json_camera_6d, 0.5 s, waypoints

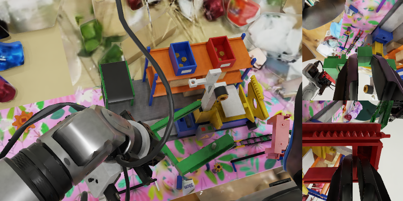R 237 66 618, -98 -9 16, -15 -15 -98, 5. L 7 83 554, 40 26 88, -54 -71 46, 16. Camera 715, 10 -45 -89
{"right": {"position": [0.237, 0.066, 0.618], "rotation": [-0.110, 0.985, -0.135, -0.150, -0.150, -0.977], "gripper": 0.005}, "left": {"position": [0.007, 0.083, 0.554], "rotation": [-0.741, 0.656, 0.143, -0.538, -0.708, 0.458], "gripper": 0.016}}

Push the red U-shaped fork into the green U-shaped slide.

{"right": {"position": [0.237, 0.066, 0.618], "rotation": [-0.110, 0.985, -0.135, -0.149, -0.150, -0.977], "gripper": 0.000}, "left": {"position": [0.016, 0.092, 0.557], "rotation": [-0.771, 0.615, 0.166, -0.479, -0.732, 0.485], "gripper": 0.001}}
